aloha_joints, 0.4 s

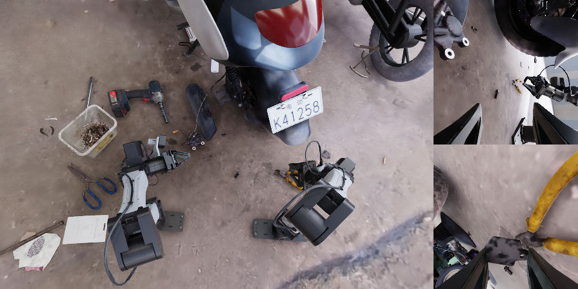R joints -43 76 34 -43 -45 25, 224 -277 62, 53 47 -70, -70 -22 -68, 39. L joints 22 55 19 -26 71 -11, 211 144 132, 50 -82 -29, -13 -40 91, 50. Camera -149 18 952, 46 1 -89, 7 -100 2
[0.387, 0.966, 0.338, -0.461, 1.237, -0.189, 0.51, -0.752, 1.324, 0.592, -0.746, -0.785, 0.438, 0.40]

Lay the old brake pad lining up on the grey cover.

[0.235, 0.841, 0.226, -0.025, 1.392, 0.049, 0.51, -0.517, 1.049, 0.235, -0.437, -1.240, 0.319, 0.34]
